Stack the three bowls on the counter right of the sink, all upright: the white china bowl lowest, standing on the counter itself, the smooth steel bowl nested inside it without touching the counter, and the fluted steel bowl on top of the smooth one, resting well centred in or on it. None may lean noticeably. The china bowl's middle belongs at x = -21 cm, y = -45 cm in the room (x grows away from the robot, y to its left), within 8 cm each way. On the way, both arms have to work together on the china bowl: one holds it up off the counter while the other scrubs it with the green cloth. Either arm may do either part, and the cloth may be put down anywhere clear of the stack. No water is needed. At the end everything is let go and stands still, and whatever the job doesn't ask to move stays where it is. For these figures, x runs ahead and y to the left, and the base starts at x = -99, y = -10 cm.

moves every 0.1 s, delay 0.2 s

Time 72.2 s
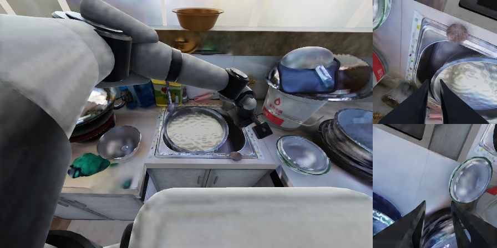C546 R624590278488594531467467589040e593502201 L547600345522596518410527465018e462515301

L390504527503486504500e450485469
L387502516502485504500e452486464
L388500505501485502500e454487458
L391498494500484501500e458488453
L395498484500484500500e462489449
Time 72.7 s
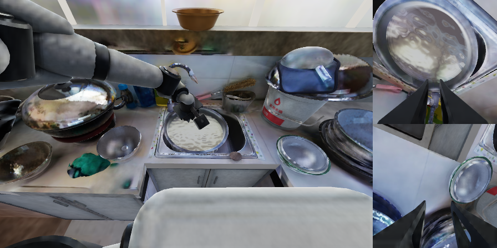C546 R624590278488594531467467589040e593502201 L487604355508597523421520442018e437508283

L403497474501484499500e467491446
L412498466501484497500e472493444
L422498461501485496500e478496443
L432499458501485495500e483498444
L444500456501486494500e488500446
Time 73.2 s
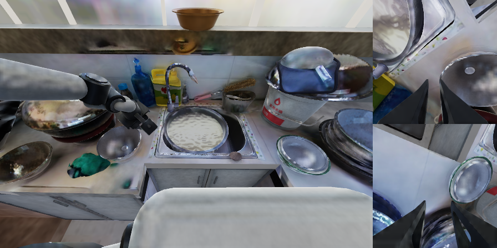C546 R624590278488594531467467589040e593502201 L445603341504597524439522424018e424504260

L455501456501487494500e493502450
L464502459502488494500e496503454
L474502463502490494500e499504459
L481502468502492495500e501504466
L487502475502494496500e502503473
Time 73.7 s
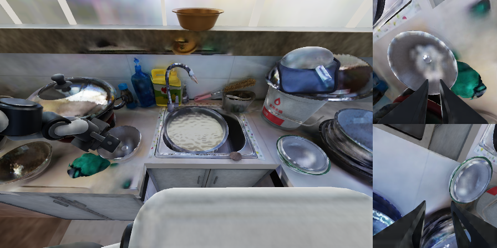C546 R624590279488594531467467589040e593502201 L423604319508596526461527412018e419505237

L492501483502496497500e502503481
L496500490502498498500e502502489
L500501495e501501495
hold
L501498502
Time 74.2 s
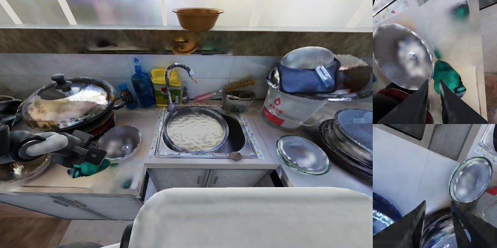C546 R624590279488594531467467588040e593502201 L419606310510596528469529410018e420506227

L501499502
L500499502
hold
hold
hold
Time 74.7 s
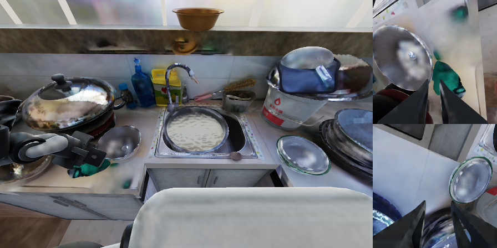C546 R624590279488594531467467589040e593502201 L420606311511595529469530410018e420506227

hold
L499504502500500500528
L499507505500500500528
L500513508499500500516
L501517510
L500519511
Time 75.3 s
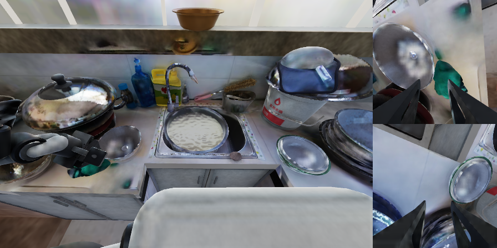C546 R624590279488594531467467589040e593502201 L419608313510595529468531411045e419506232

L501520510
L502521509
L502520507
L502514504
L502511503
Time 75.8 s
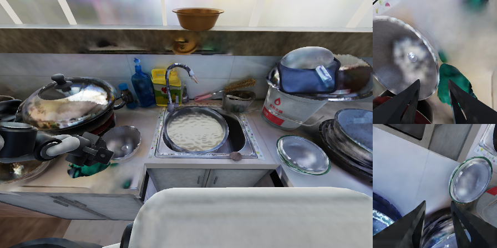C546 R624590279488594531467467589040e593502201 L419617318510595529467531411045e418507242

L501511504e496506507
L501511503e496507507
L502512497
L501511494
L501508497
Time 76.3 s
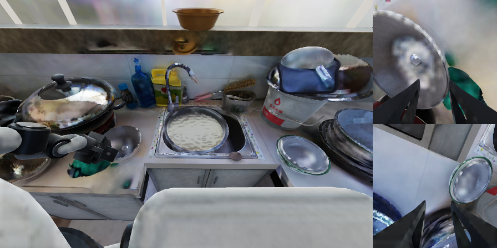C546 R624590278488594531467467589040e593502201 L419620321511595530468532411045e417509247

L501507499
L500508499
L499508499
L500507500
L500505499
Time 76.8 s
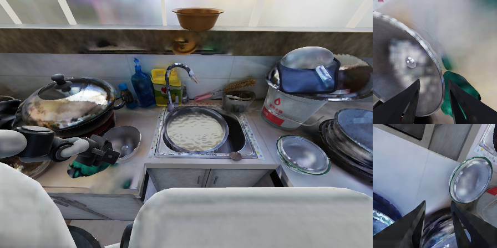C546 R624590279488594531467467588040e593502201 L420623321511595529468531410045e416510248

L500503499
L500502499
L499502498
L499503498
L500502499
L500502499
hold
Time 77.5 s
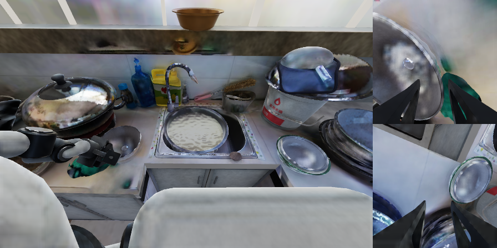C546 R624590279488594531467467588040e593502201 L420624321511595529468531410045e416511249

hold
L500500500500500500460
L500500500500500500460
L500500500500500500470
L500500500500500500491
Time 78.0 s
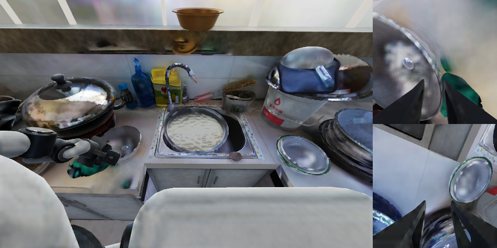C546 R624590279488594531467467588040e593502201 L420624321511595529468531410008e416511249

hold
hold
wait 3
L504490497
L508481495
L512470493500506500496
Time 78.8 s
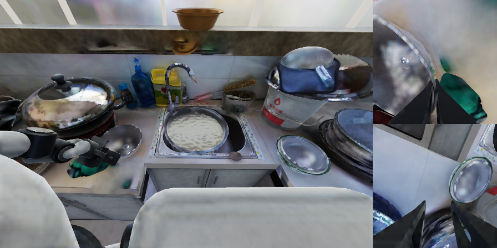C546 R624590279488594531467467589040e593502201 L421622320511595529468531410005e417510246

L510464492501511501496
L511462491501515500496
L512463490501517500496
L512463490501518501496
L513462491501518501496
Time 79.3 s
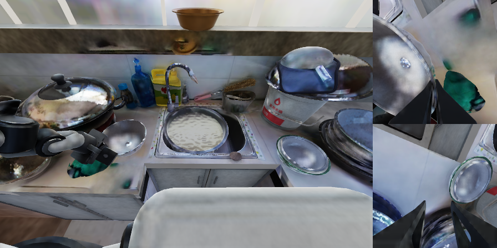C546 R624590279488594531467467588040e593502201 L427608316517595526451531418005e418506236

L512461494501517500496
L512462492501517500496
L512463491501518501496
L512463491501518501497
L511469493501515501496
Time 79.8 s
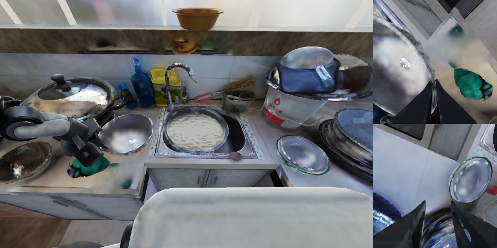C546 R624590279488594531467467588040e593502201 L435590310525595519428532438005e420504228

L508475494501512501496
L503487496500506501497
L500494500
hold
hold
